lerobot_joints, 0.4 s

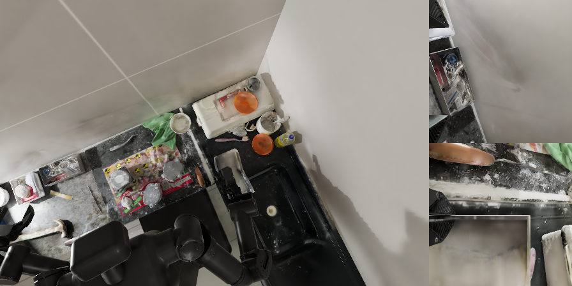R joints 56 -21 -24 -114 -29 27 20, 162 -406 21, 55 14 -83, 1 -99 -16, 5. L joints 4 7 48 -130 -31 48 -90, 375 452 292, 77 -27 -58, -34 -94 -1, 103. Camera 134 -370 1490, 13 -5 -99, -39 -92 0
{"right_j1.pos": 56.0, "right_j2.pos": -21.4, "right_j3.pos": -24.3, "right_j4.pos": -114.3, "right_j5.pos": -29.1, "right_j6.pos": 26.7, "right_j7.pos": 20.1, "right_grip.pos": 5, "left_j1.pos": 3.6, "left_j2.pos": 7.3, "left_j3.pos": 47.5, "left_j4.pos": -129.7, "left_j5.pos": -31.5, "left_j6.pos": 47.7, "left_j7.pos": -89.9, "left_grip.pos": 100}

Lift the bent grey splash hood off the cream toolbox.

{"right_j1.pos": 55.4, "right_j2.pos": -21.3, "right_j3.pos": -23.8, "right_j4.pos": -113.4, "right_j5.pos": -28.7, "right_j6.pos": 26.0, "right_j7.pos": 20.0, "right_grip.pos": 0, "left_j1.pos": 3.6, "left_j2.pos": 7.3, "left_j3.pos": 47.5, "left_j4.pos": -129.7, "left_j5.pos": -31.5, "left_j6.pos": 47.7, "left_j7.pos": -89.9, "left_grip.pos": 100}
